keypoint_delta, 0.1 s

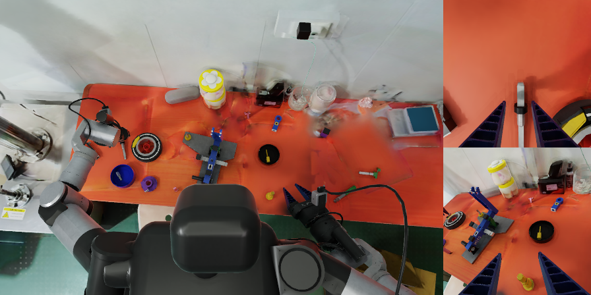R 241 1030 187, -43 39 82, 90 30 33, 50. L -438 1206 434, -10 94 32, 97 2 25, 36. Camera 1244, 0 95 31, 100 0 0

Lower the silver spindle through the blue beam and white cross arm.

R500500500 L500506504504499501495499499
